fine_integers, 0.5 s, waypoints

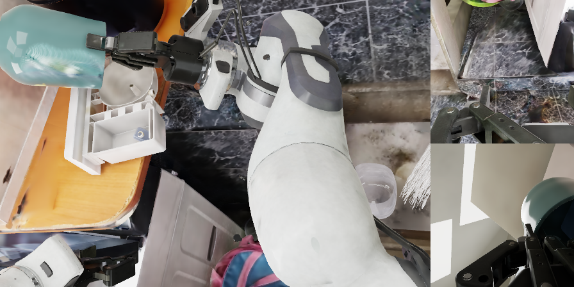R 509 222 841, -20 69 70, 22 73 -65, 5. L 241 274 589, 46 1 -89, 1 100 2, 88. Camera 165 -197 1218, 39 41 -83, 17 -91 -37
50870,22162,84106,-7453,-2784,-1399,517,24081,27358,58927,165,26645,173,8779

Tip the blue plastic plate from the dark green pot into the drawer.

51395,20877,84446,-5711,-2270,-1536,18,24081,27358,58928,166,26645,174,8840
